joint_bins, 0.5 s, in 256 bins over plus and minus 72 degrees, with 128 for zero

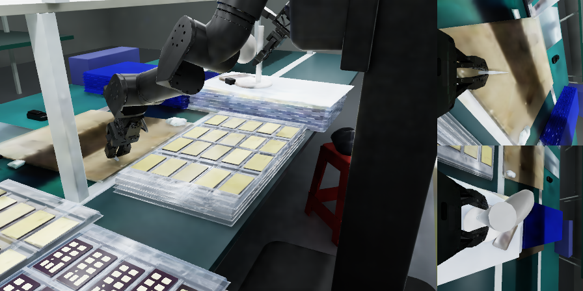R joints 16 -26 -39 -106 6 56 52, 339 -579 203, 60 1 -80, 3 -100 0, 50. L joints -23 17 -34 -62 17 29 -11, 537 125 21, 56 -34 -76, -52 -86 0, 10. Camera -225 979 516, 40 -83 -39, -90 -43 0

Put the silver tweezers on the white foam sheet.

144 130 114 103 127 137 140 134 140 143 127 88 130 140 128 0
